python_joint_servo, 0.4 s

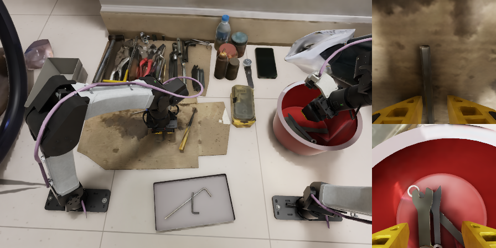R joints -14 78 61 -57 -20 -52, 286 -372 142, 34 28 -90, 65 -76 1, 49. L joints -46 114 77 -52 0 -50, 249 100 16, 1 -1 -100, 7 -100 1, 22. Camera -83 -6 722, 46 4 -89, 4 -100 -2
right.servo_j([-0.245, 1.359, 1.071, -0.999, -0.356, -0.901])
right.gripper.move(0.049)
left.servo_j([-0.802, 1.989, 1.337, -0.907, 0.005, -0.871])
left.gripper.move(0.022)

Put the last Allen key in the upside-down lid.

right.servo_j([-0.243, 1.362, 1.213, -1.164, -0.348, -0.901])
right.gripper.move(0.050)
left.servo_j([-0.803, 1.984, 1.306, -0.894, 0.005, -0.875])
left.gripper.move(0.023)
